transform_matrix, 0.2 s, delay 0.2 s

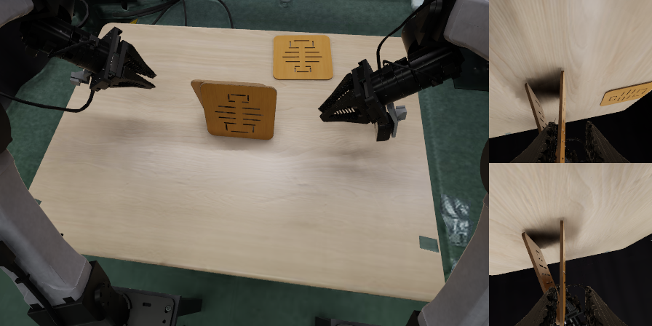R 373 -97 100, -14 78 -61, -98 -1 21, 21. L 410 248 109, 17 -62 -76, 98 1 21, 22. Camera 55 -12 547, 41 10 -91, 13 -99 -5
right matrix: -0.158 -0.977 -0.143 0.373 -0.629 -0.011 0.777 -0.097 -0.761 0.213 -0.613 0.100; gripper: 0.021
left matrix: 0.130 0.977 0.171 0.410 0.781 0.006 -0.625 0.248 -0.611 0.215 -0.762 0.109; gripper: 0.022

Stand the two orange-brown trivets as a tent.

right matrix: -0.151 -0.980 -0.133 0.374 -0.629 -0.009 0.777 -0.097 -0.763 0.201 -0.615 0.105; gripper: 0.022
left matrix: 0.127 0.978 0.168 0.409 0.780 0.007 -0.625 0.247 -0.613 0.210 -0.762 0.108; gripper: 0.021
